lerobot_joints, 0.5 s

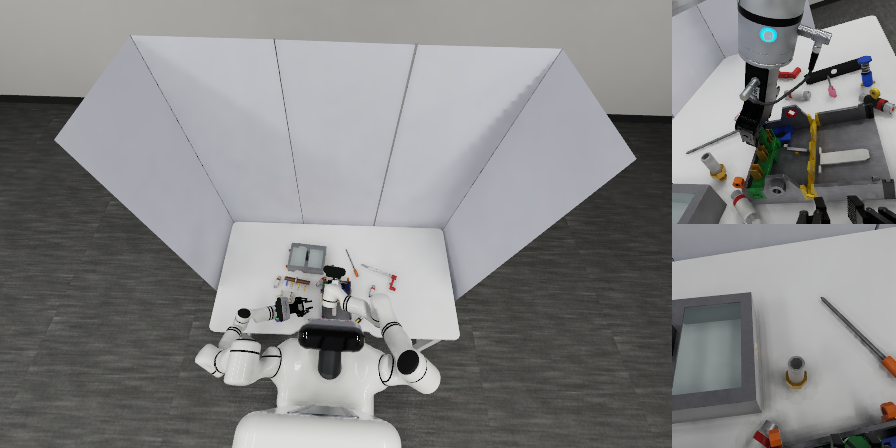R joints 69 129 -143 -44 23 64 91, 413 -9 70, 50 -7 -86, -14 -99 1, 22. L joints -2 -99 115 66 -112 -47 130, 289 119 87, 37 -75 -55, -92 -23 -31, 24. Camera -82 -11 1504, 50 2 -87, 6 -100 1
{"right_j1.pos": 68.8, "right_j2.pos": 129.5, "right_j3.pos": -143.3, "right_j4.pos": -43.9, "right_j5.pos": 23.3, "right_j6.pos": 64.1, "right_j7.pos": 91.1, "right_grip.pos": 36, "left_j1.pos": -1.9, "left_j2.pos": -99.3, "left_j3.pos": 115.3, "left_j4.pos": 66.1, "left_j5.pos": -111.9, "left_j6.pos": -47.3, "left_j7.pos": 130.4, "left_grip.pos": 39}

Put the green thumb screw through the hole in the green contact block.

{"right_j1.pos": 69.2, "right_j2.pos": 129.3, "right_j3.pos": -144.8, "right_j4.pos": -43.9, "right_j5.pos": 23.8, "right_j6.pos": 63.9, "right_j7.pos": 92.4, "right_grip.pos": 48, "left_j1.pos": -1.9, "left_j2.pos": -99.3, "left_j3.pos": 115.3, "left_j4.pos": 66.1, "left_j5.pos": -111.9, "left_j6.pos": -47.3, "left_j7.pos": 130.4, "left_grip.pos": 38}
